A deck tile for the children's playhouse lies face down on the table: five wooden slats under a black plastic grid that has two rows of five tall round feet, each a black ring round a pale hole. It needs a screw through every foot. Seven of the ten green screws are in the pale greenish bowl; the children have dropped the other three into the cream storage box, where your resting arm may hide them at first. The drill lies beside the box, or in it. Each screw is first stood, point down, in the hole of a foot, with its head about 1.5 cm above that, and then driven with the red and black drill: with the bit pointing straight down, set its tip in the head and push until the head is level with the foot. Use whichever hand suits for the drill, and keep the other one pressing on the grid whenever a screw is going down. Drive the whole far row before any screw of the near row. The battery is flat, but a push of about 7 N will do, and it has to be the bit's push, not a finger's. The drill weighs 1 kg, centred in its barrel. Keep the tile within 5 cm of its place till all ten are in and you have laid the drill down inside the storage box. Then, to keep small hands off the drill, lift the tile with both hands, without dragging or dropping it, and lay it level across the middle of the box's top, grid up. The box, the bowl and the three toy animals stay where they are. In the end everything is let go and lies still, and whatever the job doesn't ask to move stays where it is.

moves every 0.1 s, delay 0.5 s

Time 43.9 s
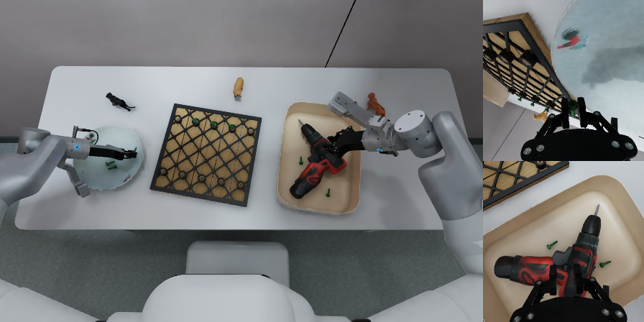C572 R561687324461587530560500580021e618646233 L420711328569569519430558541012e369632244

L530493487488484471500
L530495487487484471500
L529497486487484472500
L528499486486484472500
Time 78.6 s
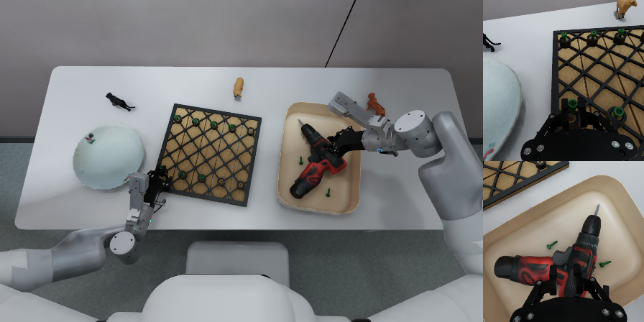C572 R561687324461587530560500580021e618646233 L439714318520533592598500479011e368641240

L498503500
L498502500499500501514
L498502500499500501509
L499500501500500500505
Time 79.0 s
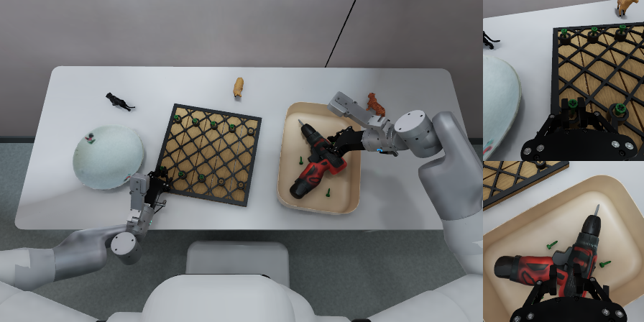C572 R561687324461587530560500580021e618646233 L439715318520534592598500479011e369642240

hold
hold
hold
hold
hold
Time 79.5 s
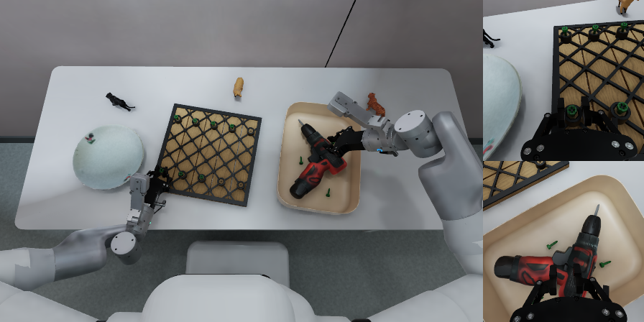C572 R561687324461587530560500580021e618646233 L439715318519534592598500479021e369642240

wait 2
R502503503505492498540 L499494496
R503506505510484495540 L499487493
R506511506514477491539 L511483488503508499500
R506513507517472490520 L522484485506516499500
R507514506517471489509 L527492473503522499495
R508515506517471489500 L532497464499526499495
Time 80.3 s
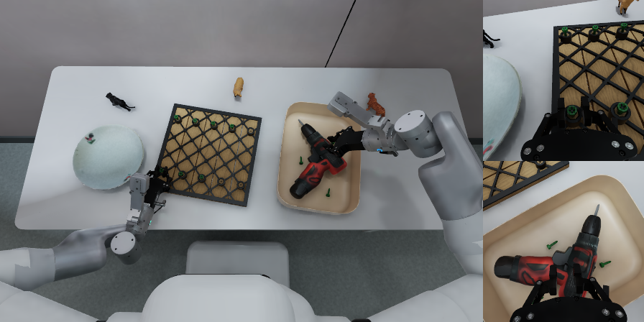C572 R560687325460586531556496583032e618645233 L438715318519534592598501480021e368641239

R507514505517470490500 L516499477498514500494
R508514505518471490500 L503498494499503500494
R508513505518471490500e502495496 L502497499500500499494
R508513504518471490500 L502498500500500499495
